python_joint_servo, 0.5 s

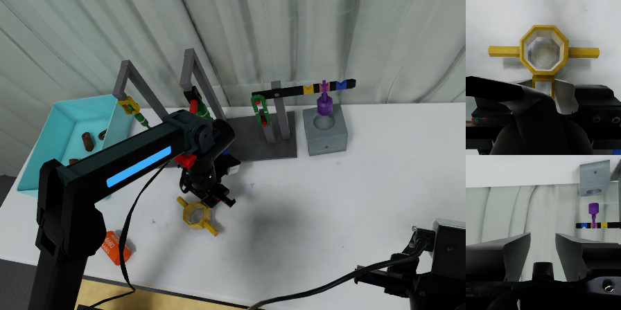R joints -19 43 25 -7 -11 -5, 296 -309 246, 88 -7 -47, 8 100 0, 29. L joints -24 146 116 -74 -3 7, 389 105 33, -22 13 -97, 51 86 0, 30. Camera 165 -189 705, 45 32 -84, 20 -95 -26
right.servo_j([-0.328, 0.744, 0.428, -0.130, -0.194, -0.087])
right.gripper.move(0.029)
left.servo_j([-0.425, 2.553, 2.032, -1.294, -0.049, 0.129])
left.gripper.move(0.030)

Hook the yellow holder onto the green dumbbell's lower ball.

right.gripper.move(0.030)
left.servo_j([-0.425, 2.269, 1.672, -0.953, -0.090, 0.037])
left.gripper.move(0.000)
